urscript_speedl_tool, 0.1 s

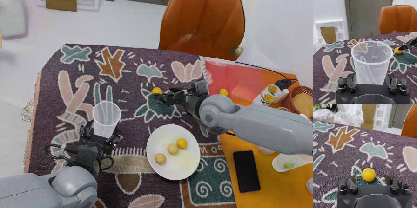R 228 816 574, -32 71 63, 89 0 46, 70. L 28 758 385, 18 49 85, 98 0 -20, 68. Camera 868, 21 83 52, 97 -24 0

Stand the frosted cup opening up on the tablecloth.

speedl(in_tool([0.004, -0.001, 0.000, 0.00, 0.00, 0.00]), a=5) # right
rq_move(57) # right
speedl(in_tool([0.000, 0.000, 0.000, 0.03, 0.00, -0.02]), a=5) # left
rq_move(1) # left
